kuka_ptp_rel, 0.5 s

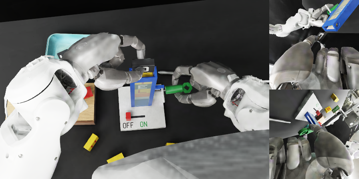R joints 85 -51 -32 98 -74 -32 -10, 415 -96 112, 5 61 -79, -100 8 0, 16, tips -42 -84 194, -42 -109 196, -24 -79 96, -4 -83 91, 16 -88 80. L joints 32 -25 66 112 -103 38 -18, 423 0 309, -7 -73 -68, 100 -10 0, 13, tips -40 83 193, -41 105 194, -25 76 99, -5 79 94, 14 82 84. Camera 191 54 871, 31 -5 -95, -17 -99 0

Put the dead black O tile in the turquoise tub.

R: GRIP(9.6)
L: PTP_REL {A1 6.96, A2 -0.62, A3 -0.70, A4 -8.36, A5 -3.02, A6 2.03, A7 -4.99}
L: GRIP(9.2)
